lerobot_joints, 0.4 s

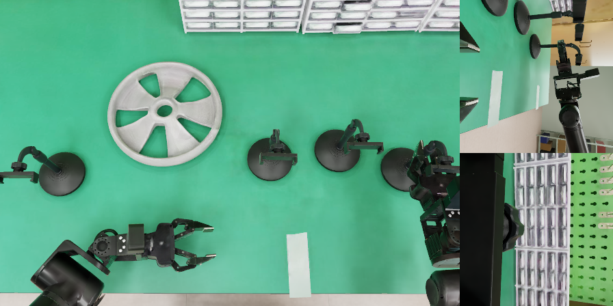R joints -15 -36 23 -68 -41 -7 -6, 638 -394 128, 99 -1 -17, -1 -100 0, 16. L joints -25 41 -60 -71 41 -24 -50, 422 70 86, 13 -98 -18, -99 -13 0, 49. Camera 296 13 947, 36 3 -93, 4 -100 -1
{"right_j1.pos": -15.2, "right_j2.pos": -35.8, "right_j3.pos": 23.5, "right_j4.pos": -68.0, "right_j5.pos": -41.3, "right_j6.pos": -6.6, "right_j7.pos": -5.7, "right_grip.pos": 15, "left_j1.pos": -24.8, "left_j2.pos": 41.0, "left_j3.pos": -59.8, "left_j4.pos": -70.7, "left_j5.pos": 40.6, "left_j6.pos": -24.0, "left_j7.pos": -50.2, "left_grip.pos": 46}

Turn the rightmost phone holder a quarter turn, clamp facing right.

{"right_j1.pos": -14.9, "right_j2.pos": -36.8, "right_j3.pos": 23.4, "right_j4.pos": -69.9, "right_j5.pos": -42.0, "right_j6.pos": -5.5, "right_j7.pos": -5.9, "right_grip.pos": 3, "left_j1.pos": -24.8, "left_j2.pos": 41.0, "left_j3.pos": -59.8, "left_j4.pos": -70.7, "left_j5.pos": 40.6, "left_j6.pos": -24.0, "left_j7.pos": -50.2, "left_grip.pos": 46}
